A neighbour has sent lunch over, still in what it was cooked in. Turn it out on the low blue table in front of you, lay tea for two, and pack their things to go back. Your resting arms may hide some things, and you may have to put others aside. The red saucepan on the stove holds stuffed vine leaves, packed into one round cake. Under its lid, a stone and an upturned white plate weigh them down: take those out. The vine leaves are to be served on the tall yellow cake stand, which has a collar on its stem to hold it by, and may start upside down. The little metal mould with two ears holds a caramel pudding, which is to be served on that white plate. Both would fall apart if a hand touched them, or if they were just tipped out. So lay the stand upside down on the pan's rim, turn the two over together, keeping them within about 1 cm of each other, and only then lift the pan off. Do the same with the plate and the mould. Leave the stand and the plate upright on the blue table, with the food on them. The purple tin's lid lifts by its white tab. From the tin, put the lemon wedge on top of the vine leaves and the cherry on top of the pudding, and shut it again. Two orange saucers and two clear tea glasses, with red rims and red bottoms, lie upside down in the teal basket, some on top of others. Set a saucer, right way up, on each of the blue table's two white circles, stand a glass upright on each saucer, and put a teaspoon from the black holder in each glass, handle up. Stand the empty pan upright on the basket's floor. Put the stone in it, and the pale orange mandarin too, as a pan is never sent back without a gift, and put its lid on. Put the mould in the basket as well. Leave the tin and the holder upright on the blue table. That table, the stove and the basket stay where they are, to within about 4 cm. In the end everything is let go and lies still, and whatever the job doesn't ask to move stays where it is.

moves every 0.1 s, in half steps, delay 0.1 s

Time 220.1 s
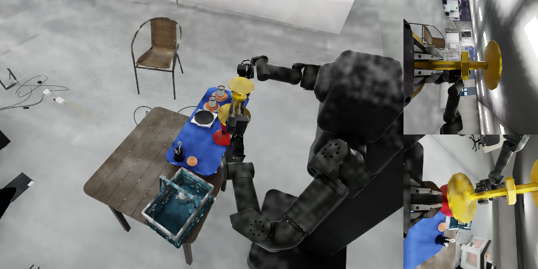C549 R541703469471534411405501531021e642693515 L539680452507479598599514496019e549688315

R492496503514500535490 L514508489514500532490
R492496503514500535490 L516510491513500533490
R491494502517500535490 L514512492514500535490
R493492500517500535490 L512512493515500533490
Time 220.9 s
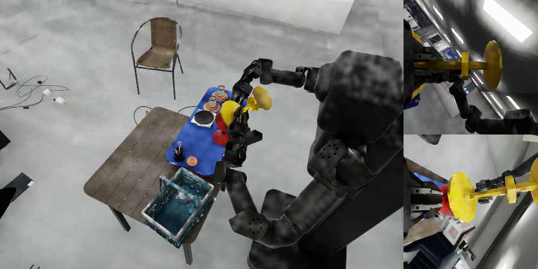C549 R537698470453534418419447525021e647696513 L545683448522466592579561504019e551694319

R496486498512500536490 L505512494515498533490e507522522
R496486498514500535490 L504512495515498533490e507522525
R496484495514500535490 L502512496515498533490
R496484495512500536490 L499510496514498535490
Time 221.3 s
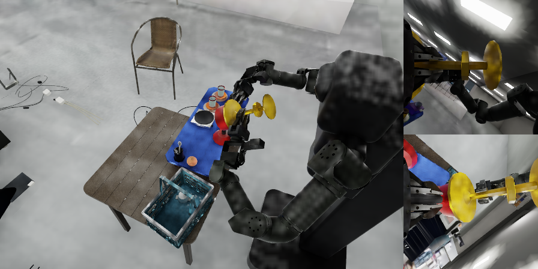C549 R536695470445529422436426517021e648698511 L548685446532463587560579512019e551697324

R499484496512500536490 L499510496514498535490
R499482496512500536490 L498510497514498535490
R499482496514500537490 L496510498515498533490
R501480494514500537490 L495508496517498535490
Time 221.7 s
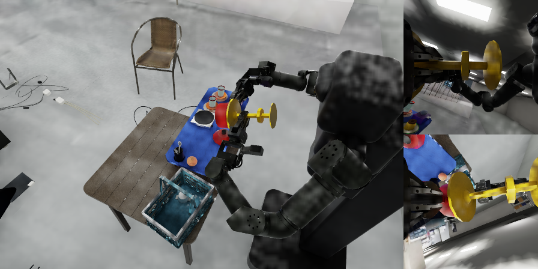C549 R535692469439523424455411510021e649700510 L549687445540463584541589519019e551698327

R504482495514500535490 L496506498517498535490
R504482495514500535490 L493504498515496533490
R505482494512500536490 L493504498515496533490
R505482494512498536490 L493504498517498535490
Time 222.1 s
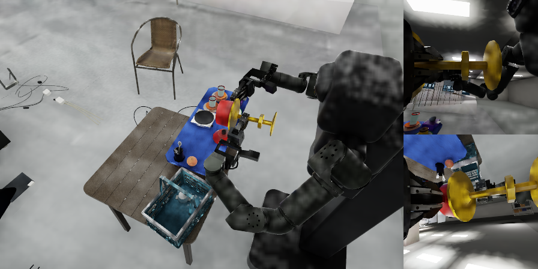C549 R536688468434515426479402499021e649702508 L550690444549466580517594529019e550699331

R508482494512498536490 L493504498517498535490
R508480494512500536490 L492502499517498535490
R510482493512500536490 L493500500517498535490
R510482490514500535490 L493500500517498535490
